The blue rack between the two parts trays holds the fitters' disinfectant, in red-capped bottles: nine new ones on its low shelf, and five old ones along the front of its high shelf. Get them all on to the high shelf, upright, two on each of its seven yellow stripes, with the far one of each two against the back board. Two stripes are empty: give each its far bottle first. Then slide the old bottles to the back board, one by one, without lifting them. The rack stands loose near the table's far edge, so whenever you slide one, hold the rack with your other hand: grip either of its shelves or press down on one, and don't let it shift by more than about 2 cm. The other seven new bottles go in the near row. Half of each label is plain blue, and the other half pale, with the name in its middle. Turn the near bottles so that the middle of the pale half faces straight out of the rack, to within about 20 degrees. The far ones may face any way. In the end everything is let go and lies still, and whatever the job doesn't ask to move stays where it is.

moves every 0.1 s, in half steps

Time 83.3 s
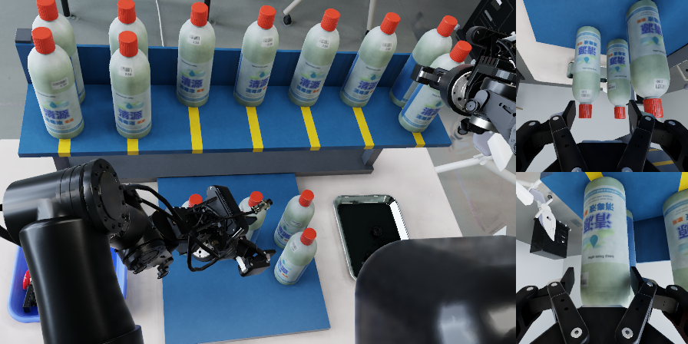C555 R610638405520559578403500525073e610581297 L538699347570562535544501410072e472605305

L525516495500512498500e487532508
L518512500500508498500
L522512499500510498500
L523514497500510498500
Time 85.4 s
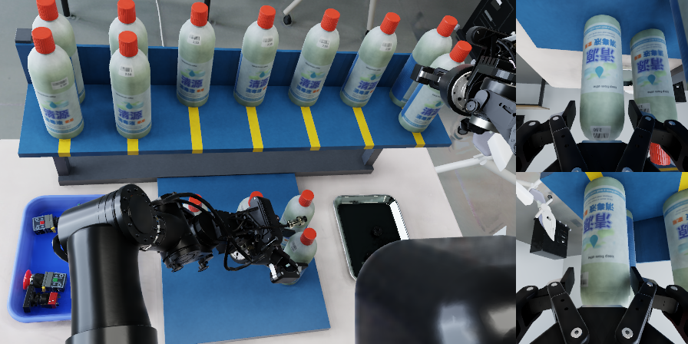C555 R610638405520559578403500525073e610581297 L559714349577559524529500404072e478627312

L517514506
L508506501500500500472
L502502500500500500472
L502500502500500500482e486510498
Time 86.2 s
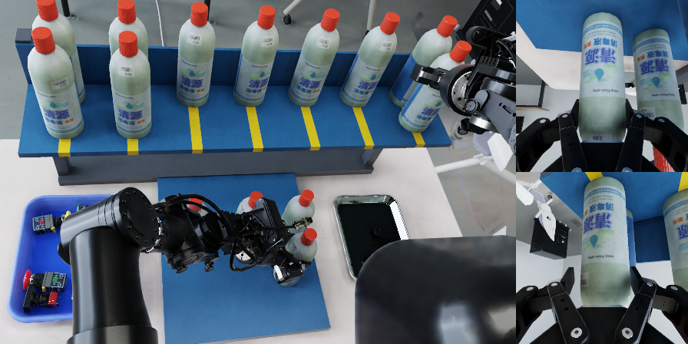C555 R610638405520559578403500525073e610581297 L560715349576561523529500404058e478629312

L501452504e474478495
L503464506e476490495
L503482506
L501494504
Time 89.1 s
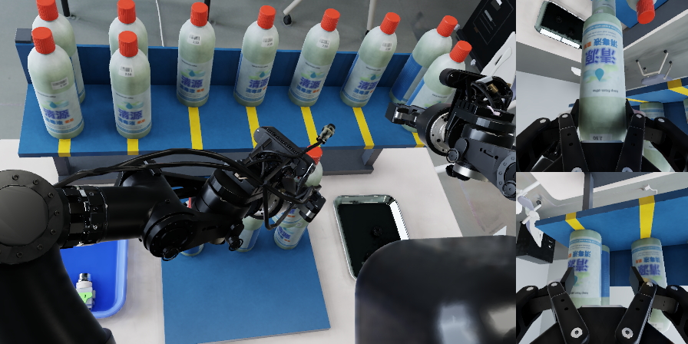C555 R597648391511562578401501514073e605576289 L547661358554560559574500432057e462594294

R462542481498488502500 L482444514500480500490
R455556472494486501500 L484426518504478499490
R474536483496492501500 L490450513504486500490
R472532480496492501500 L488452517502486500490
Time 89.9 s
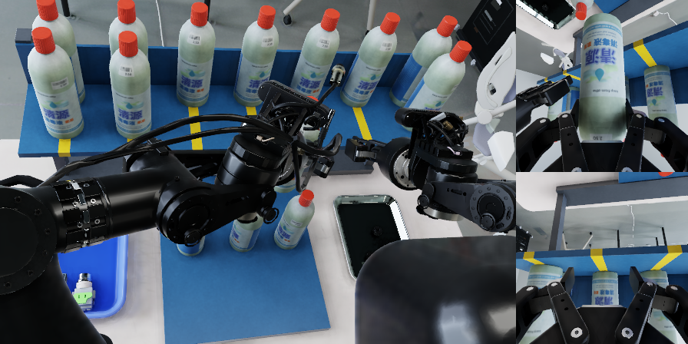C555 R580662383497564577400500496073e604578292 L540640364537560571589500454057e465585287

R463540473496490501500 L478454536500480500490e537462476
R454548466494486499500 L470440547504476500490
R474532479496492500500 L482460532504484500490
R474534479496492500500e492510515 L482476534502484500490
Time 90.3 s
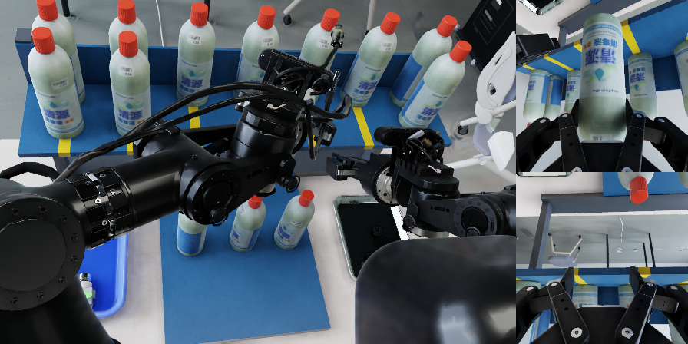C555 R571668378490566575401500487073e601579294 L536632371528560575594500466057e471580285

R465542474496488500500e488514519 L477480543500480502490e547480494
R458552465494486499500 L469474555502476502490e557478493
R477536477496492498500 L479478538504484502490
R476538479496492498500 L481496536502484500490
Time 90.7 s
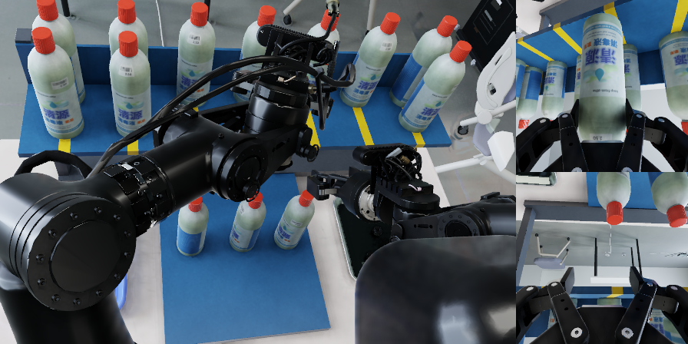C555 R563675372483567573402500478073e598581297 L532629379517560578598500479057e479578284

R465544476496490500500 L479510542500480500490
R458554467494486497500 L474514549502476500490e557502513
R476538479496492498500e487518521 L482510534502484500490e551494498
R478540481496492498500e489524525 L487506525503490504490
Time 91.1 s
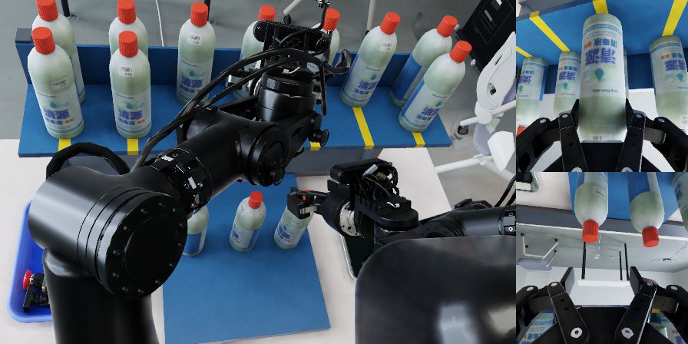C555 R554682367477568570405500469073e594585301 L528632386507560580600500491057e487579287

R470550478496492500500 L489510523502490502490
R463560473496488498500 L487520525500490500490
R478542483496492498500 L490512517502492500490e528502501
R480544485498494498500e487532527 L491510511e529496495
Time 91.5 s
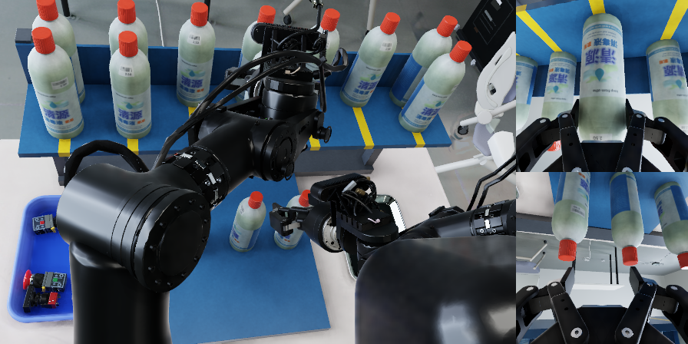C555 R546689364472568568407499462073e590590306 L527636389503560580600500496057e491580289

R473550487498492498500e484542532 L495504509
R476560481494492497500 L493508507500496502490
R489540489 L495506505
R491536491498496498500 L495504505
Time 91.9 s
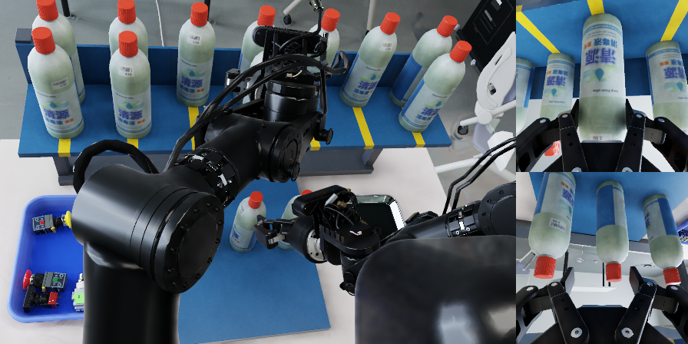C555 R540697361468569565410499457073e588597310 L527637390502560580600501498057e493580289

R493534495e494530519 L496502503
R495534493499498496500e498530520 L496502503e513498496
R499528496498500498500 L496502503502498500516e513496494
R500524498 L494502501502498500516
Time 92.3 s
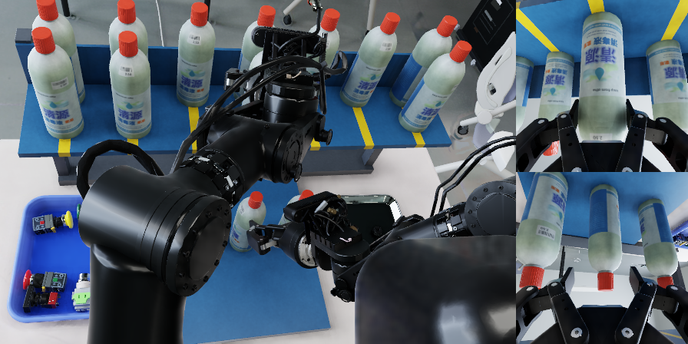C555 R537701360467568565410499456073e587601313 L527637391501559581600500498065e495580288

R502524496498498498500 L496504501500500500512
R502524496 L496506500
R502524496 L496504500
R502524498500498496500e499522512
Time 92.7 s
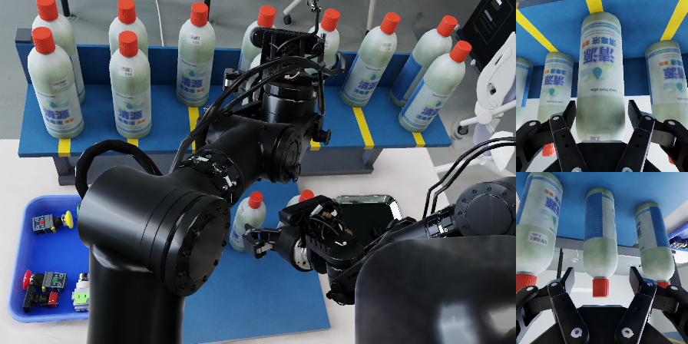C555 R536703360466568565411499454073e586604314 L526638391501559580600500498072e494580288

R506520499e505518511
R510516499
R510512499
R510510499
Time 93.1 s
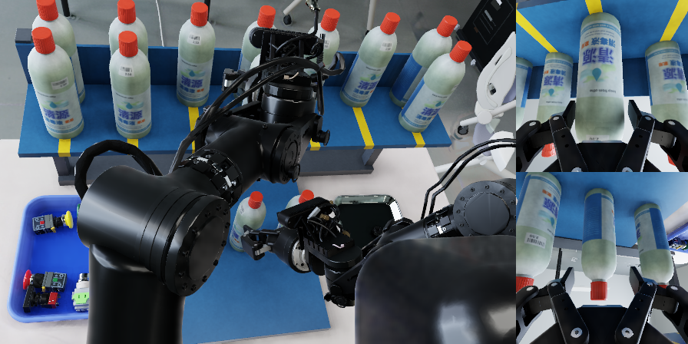C555 R535704360466568565411499454073e587606315 L526638391501559580600500498072e494580288

R510510499
R510510499
R506508499
R504504499
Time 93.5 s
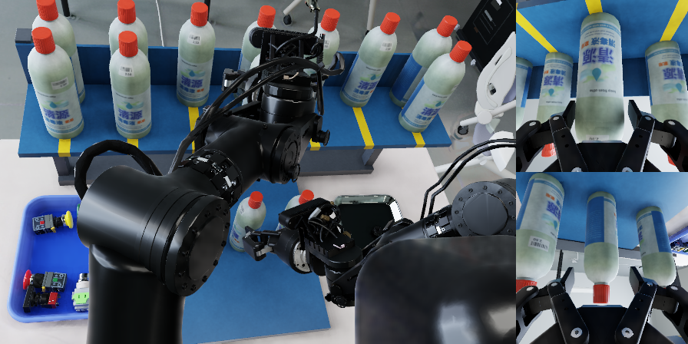C555 R536705359467569565411500454073e587606315 L526638391501559580600500498072e494580288

hold
hold
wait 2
R492518515
R484534532
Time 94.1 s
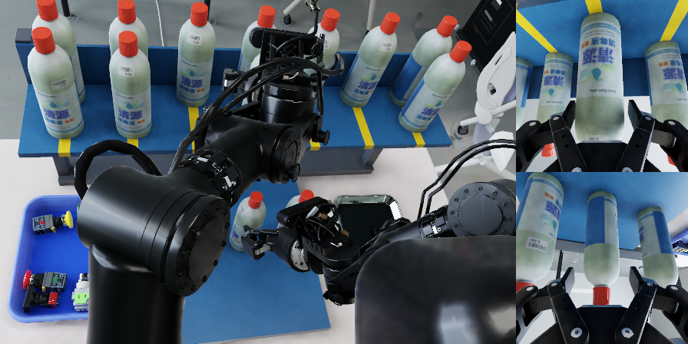C555 R535707362467569565411500454073e586608316 L526638391501559580600500498072e494580288

R481546542
R481544538
R487530525e508542517
R490524519e512538516
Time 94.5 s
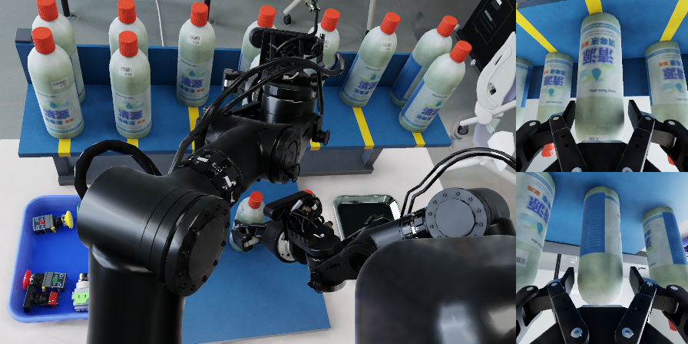C555 R532714368466569564412501453073e584616319 L526638391501559580600500498072e494580288

R493524521
R496516516
R496508503500500502471
R500504500500500500471
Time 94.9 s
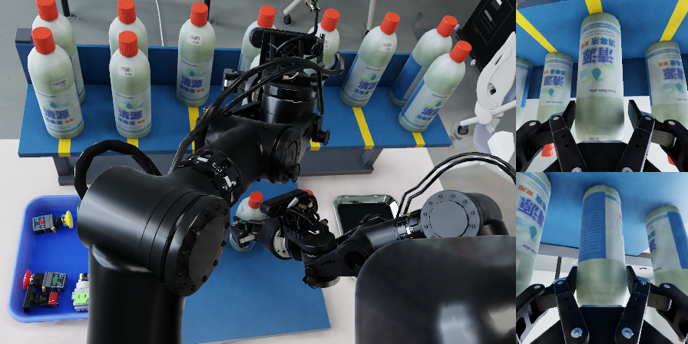C555 R531717370466569564411500454060e585620320 L526638391501559580600500498072e494580288

R502502502500502500481
R502502502500502500487e509508505
R500494498500500500488e514500504
R502486496498502500488
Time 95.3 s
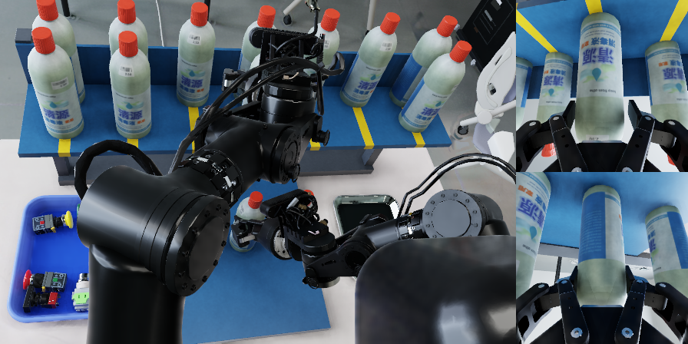C555 R531717370467569564411500454057e586620320 L526638391501559580600500498072e494580288

R503468494
R499452496
R496462501
R495480505
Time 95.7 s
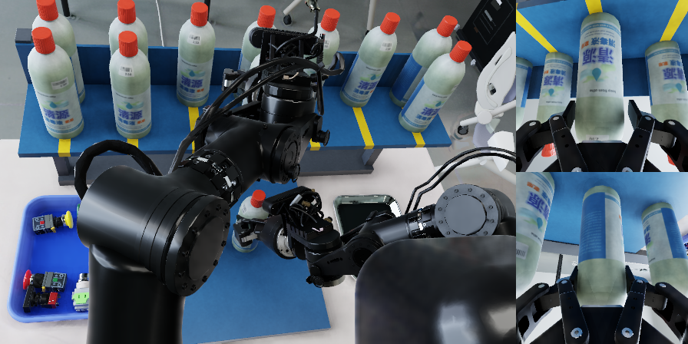C555 R532712368468570564411500454057e587615319 L526638391501559580600500498072e494580288

R497490506
R497490508
R497490506
R497490506
R497492506
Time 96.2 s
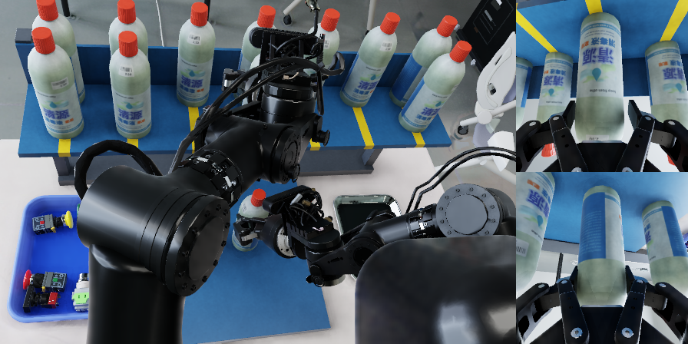C555 R532711368468570564411500455057e587615319 L526638391501559580600500498072e494580288

R500496504
R500496502
R500498502
hold
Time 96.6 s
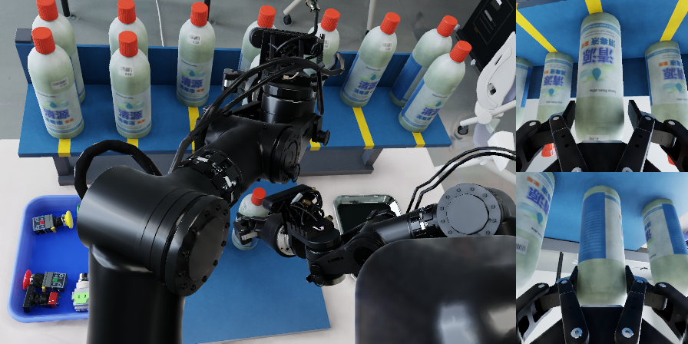C555 R531711369467569564411500455057e588615319 L526638391501559580600500498072e494579287

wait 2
R497496490500484500490 L500494480
R494494481500470500490 L501490462
R499494478500464500490 L490488446500504500500
R501496478500464500490 L481490439500508502500
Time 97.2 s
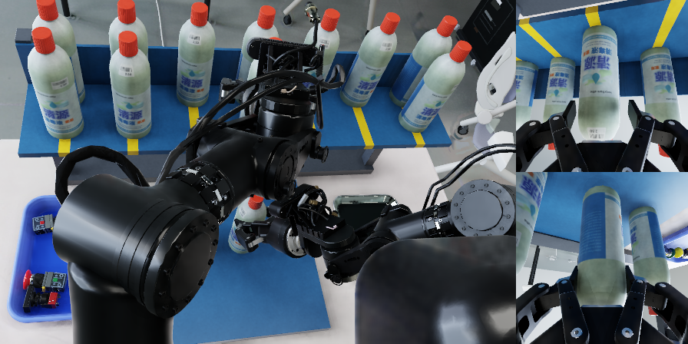C555 R529709365453568556423500436057e592612320 L525636382503559580600500496072e491576282

R502498482498470500490 L457496452498510502500
R502498484498474498490e538500505 L439504468498512500500
R502498486500476498490e535504506 L430508475496512500500
R500498486498478502490 L431504473496508500500
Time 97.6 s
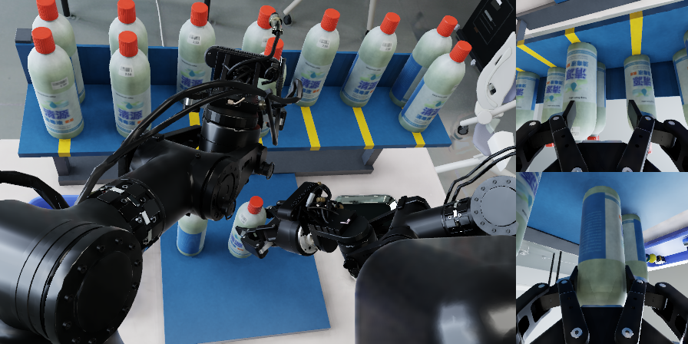C555 R528708361443569545438500422057e598612320 L513637376509561579599501487072e478573275

R502502484498478500490 L430496475e415510473
R504500486500478500490 L430494475500502498500e411518473
R503500492500486500490 L458498483
R503500494500486500490 L456498483
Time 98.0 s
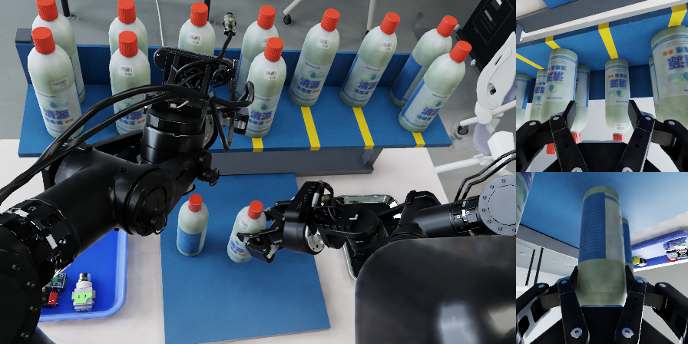C555 R528708359437568537449500414057e601611320 L501636372511561579599500486072e464576270

R501500488500480498490 L444494477
R502500484498478498490 L431492473e426530465
R501500492498486500490e516504502 L458496483e442530481
R503500494500486500490e516508502 L458496485
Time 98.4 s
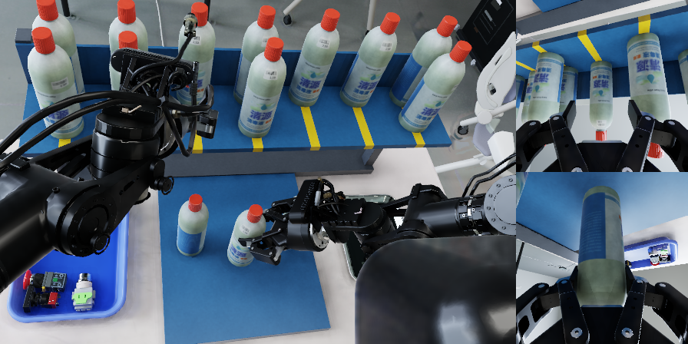C555 R528708356433569528462500408057e603611320 L491635367511561579599501486072e453580264

R501502490500482500490 L444494479500498500500
R502504486498478500490 L430490475
R505506493498486500490 L456494484e454538478
R505508495500486500490 L458492483500494498500e454542480
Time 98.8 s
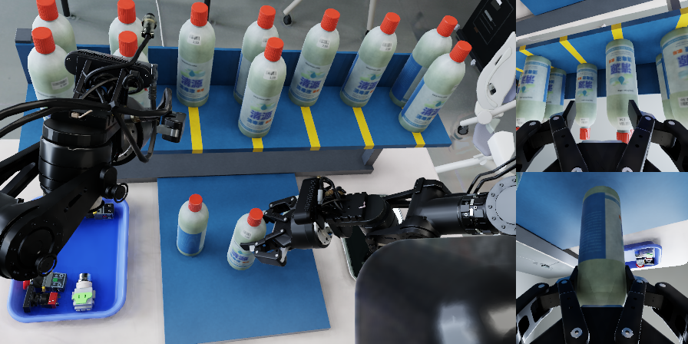C555 R528708354430569518475500403057e604613321 L480633364509560579599501488072e445586258

R503510490500478500490 L445492475500492498500
R505512491498476500490 L437490474502492498500
R507524491498472500490 L447490473502492498500
R507534489498468500490 L455490472502492500500
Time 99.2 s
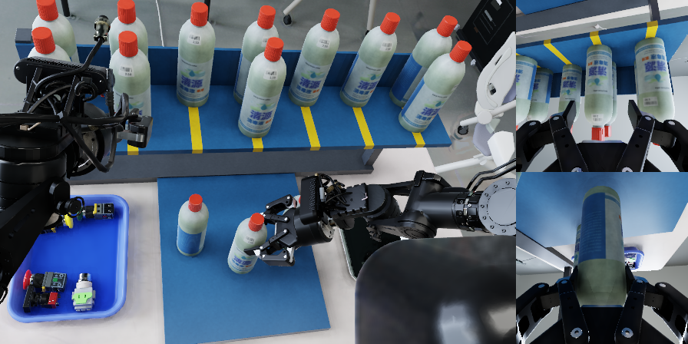C555 R528711352427569504495500400057e604616322 L468632358505560580600500493072e438593251

R507538493498478498490 L476492485e477532487
R502534496500488500490 L492496497e486522502
R500522496500494500490
R501516494 L498504500
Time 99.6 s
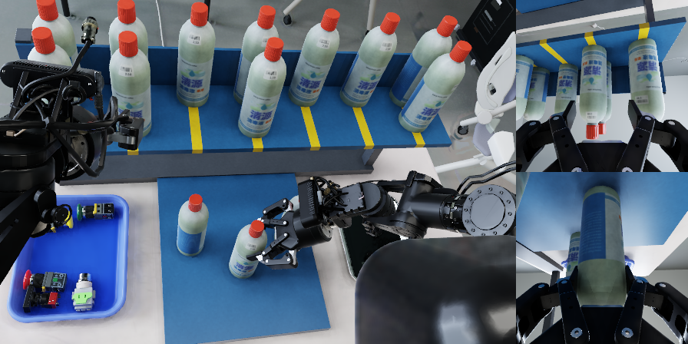C555 R529716352428569498503501400057e603622323 L467631357504559580600500494072e435597250

R499510496498498500519e512516501
R499508496498498500519e514516502
R500502500498502502514
R505506495
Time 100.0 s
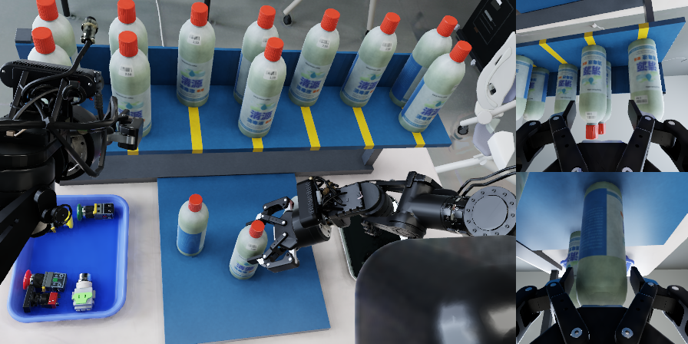C555 R529716352427569498504501400074e605624323 L467631357504559580600501495072e435597250

R503506494496514500500
R502506496496528500500
R502502496498534498500
R502502496498534498500
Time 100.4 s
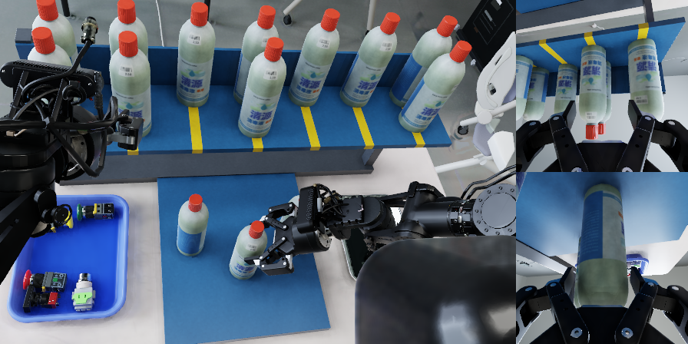C555 R529717353428569512484500401074e606621323 L467631357504559580600501495072e435597250

R501502494498534500500
R502502496498536500500 Le494510503
R501502494498536500500 Le494510503
R501502494498534500500
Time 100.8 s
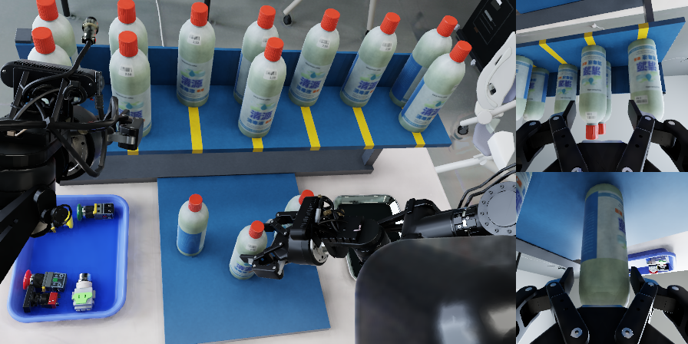C555 R530717354434569531458500409074e606620323 L466631357504560580600501495072e435598251

R499502492498534500500
R499502492498534500500
R497504490498532500500
R499506490498530500500
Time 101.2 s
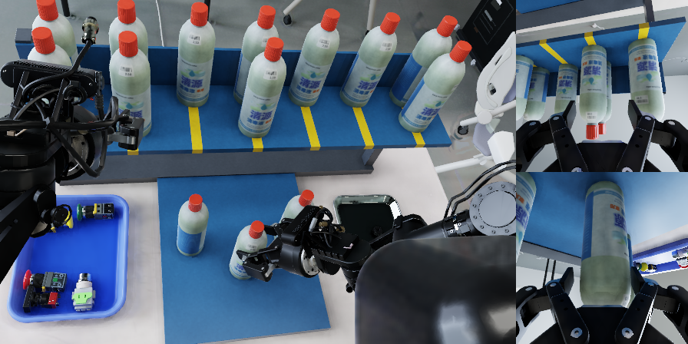C555 R531716355444568547436500423074e603621323 L467631357504559580600501494072e435598251

R497506488498524500500
R497506490498520498500
R499506490498512498500
R499506490498506500500
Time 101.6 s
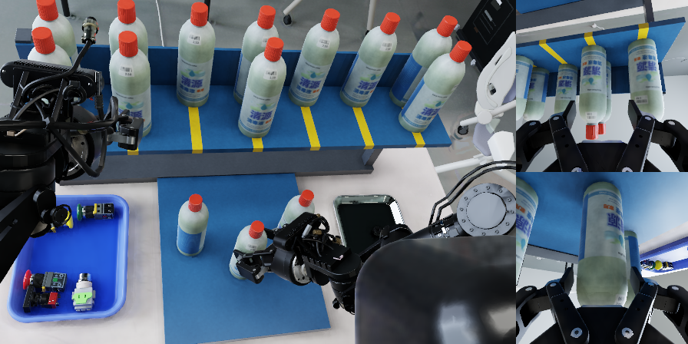C555 R531716354450568554427500432074e599622323 L467631357504559580600501495072e435598251

R501506492498504500470
R499504492498502500470
R499504494498500500480e488492499
R501506494498498500486e488492499
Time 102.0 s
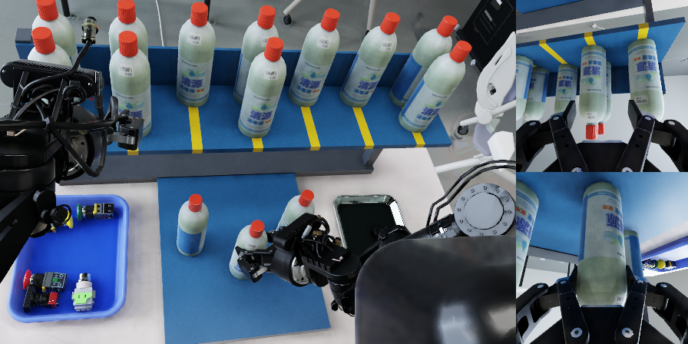C555 R531716354451568555425500433058e598622323 L467631357504559580600501495072e435598251

R499496494498498498487
R501488494498500498487
R499482496
R498478504
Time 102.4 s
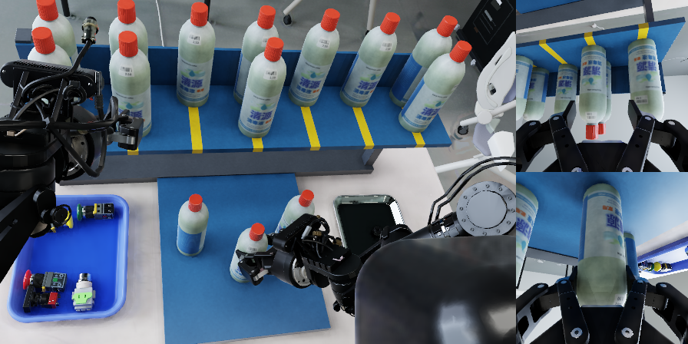C555 R531715352452570553426500432058e598619322 L467631357504559580600501495072e435598251

R499478508
R499478506
R499478506e491474493
R499478506e487472492
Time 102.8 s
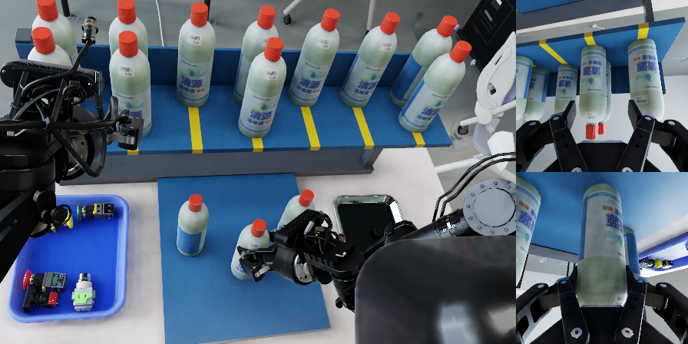C555 R531712353452570553426500433058e598616322 L467631357504559580600501495072e435598251

R497486506
R498492504
R498496504
R498494504
R498494504
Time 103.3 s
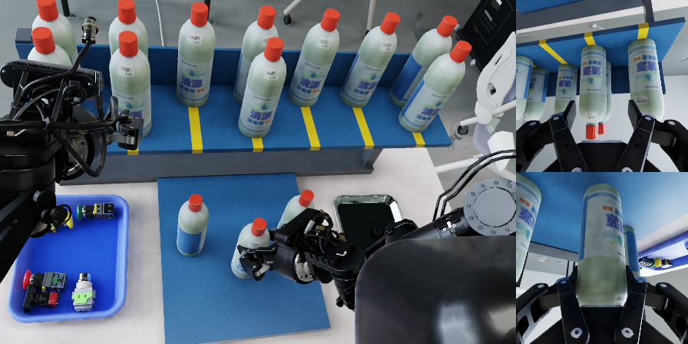C555 R531711353452570553426500433058e597615321 L467631357504559580600501495072e435598251

R497494506
R500496504
R500498502
hold
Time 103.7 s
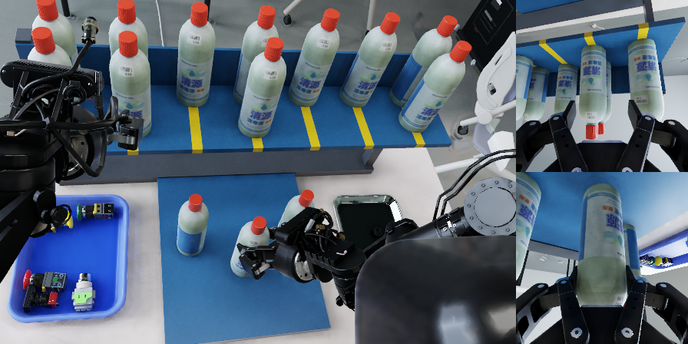C555 R531710353452569554426500433058e597614321 L467631357504559580600501495072e435598251

hold
hold
R505474507500498500490 L520518502500506500500
R510450513500494500490 L539534507500514500500
R513430522 L554550505498518500500
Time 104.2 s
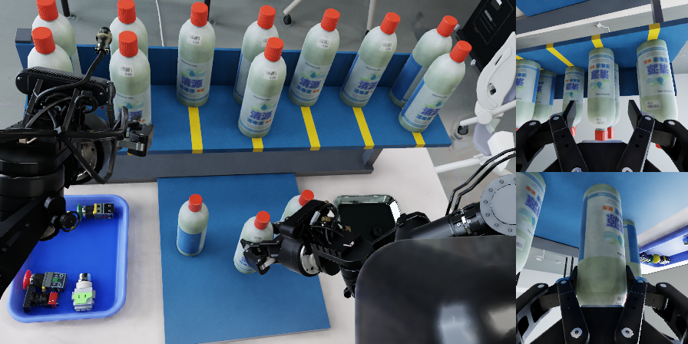C555 R532705354451570552428500431058e601609319 L472635358509559580599501489072e435598252

R513426522502496502490 L554554505498518500500
R511424522502494502490 L556556503498518500500
R508446517e521458476 L538538501498512500500
R510444517502498502490e521460474 L538540499498512500500
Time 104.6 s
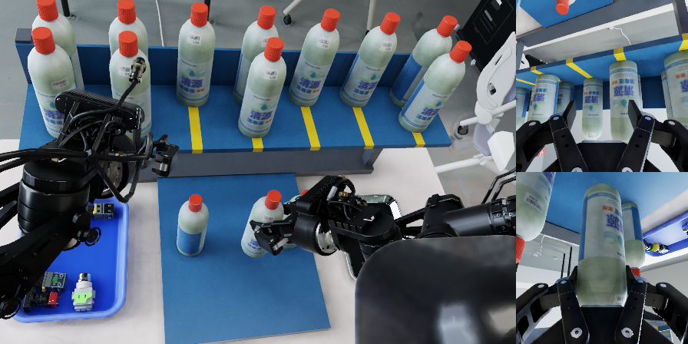C555 R534693357449569550430500429058e608600315 L481643359517559579598501478072e436597256

R512438514500496500490 L548544504500516500500
R516426520502496502490 L557556499498518500500
R510444517 L538540499498512500500
R510444517502498502490 L539542497498514500500
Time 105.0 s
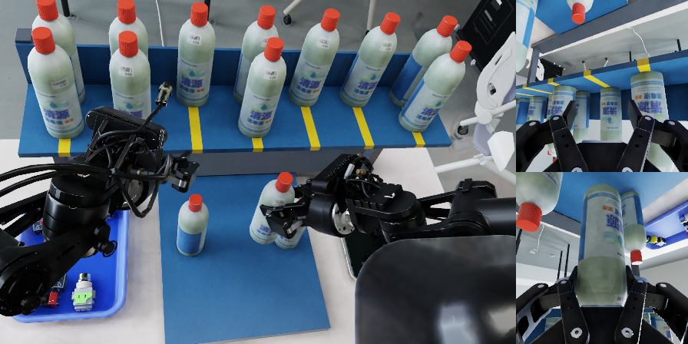C555 R537682360447570548432500426058e614593309 L490651359526558577595500468072e437596262

R512438514 L548546502502516500500
R514422520504498502490 L557556499498518500500
R508442515 L541542497498514500500
R510444513502496502490 L536540498500514500500
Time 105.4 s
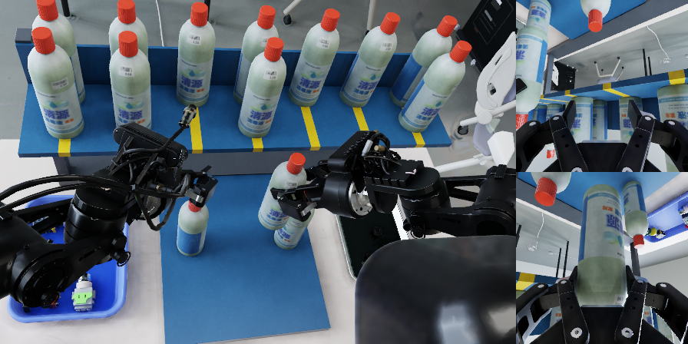C555 R539670362446569547434500425058e619589304 L499660360534557574591501458072e439596270

R515436510 L546546500500516500500
R518420516502498502490 L555556499498518500500
R510444513 L538540499498512500500
R510444513502498502490 L536540498500512498500e508522537
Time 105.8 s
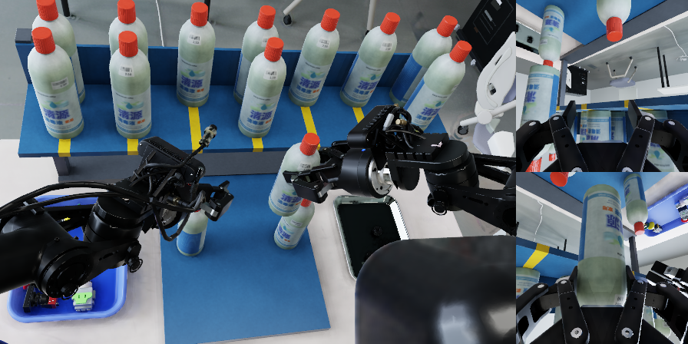C555 R542659363445570546436500423058e623586299 L508668360542557571586501449072e442598278

R515436512 L546546504502516498500e511530546
R518420518504498502490 L554558501500518498500
R510444513e519502490 L538538501500514498500
R510448517e513504496 L538538501498514498500
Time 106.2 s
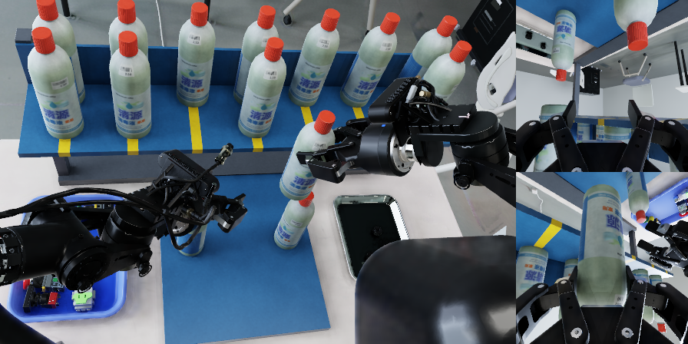C555 R545647366444569545437500422058e626585296 L517677360550556566580501439072e445604287

R513442524 L545544508502516498500
R516428532 L556556505502518498500
R507446521 L538540503500512498500
R506460531 L538540503498512498500
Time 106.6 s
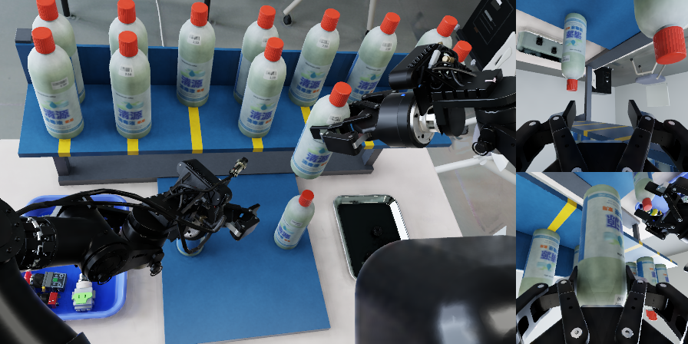C555 R548637371444569546437500422058e626585295 L525685362557554562573500432072e450610295

R509464543500498500490 L547544508502516498500
R513460560 L556554505502518498500
R507474539 L538538503500512498500
R505496545498498502490 L538538503500512498500
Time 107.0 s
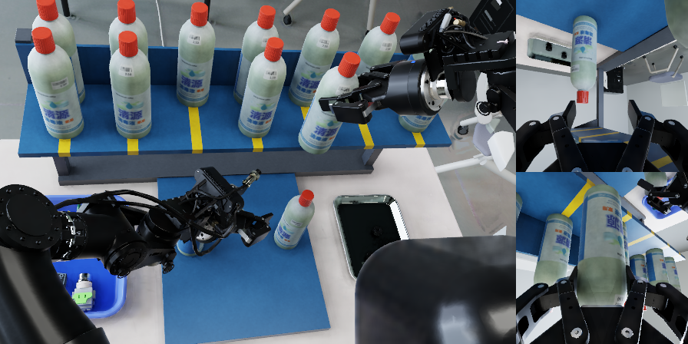C555 R550630380443569545438501422058e622586299 L534694363564553556566501425072e456617301

R507510557498494502490 L546542506502514496500
R512514568 L548548502502516496500
R507510541 L530530500500510498500
R503516529500498500490 L522522501500506498500
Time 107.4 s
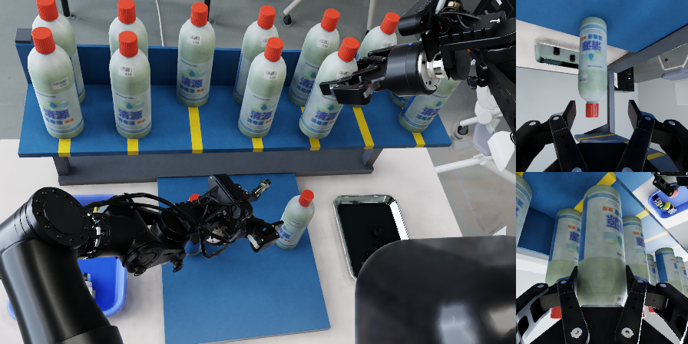C555 R551632390442569544440500420058e617590306 L541701364569551551559500420072e461624306

R503520529 L522520503500506498500
R505522529498498500490 L522520499500508498500
R502514518 L516512500
R500512514 L514510500
